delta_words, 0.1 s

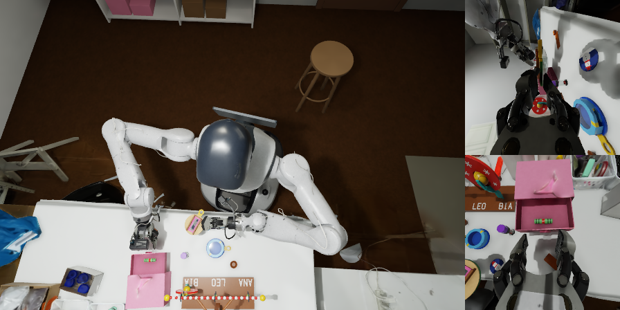R -369 1189 -22, 3 60 -80, -100 2 -2, 59. L -129 1213 78, -99 13 -3, 13 99 1, 6. Camera 1340, 0 95 32, 100 0 0

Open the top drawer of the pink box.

R left 1 up 16 near 14 tipaway 8 ccw 1 tipleft 1 open 1 L tipaway 0 close 6
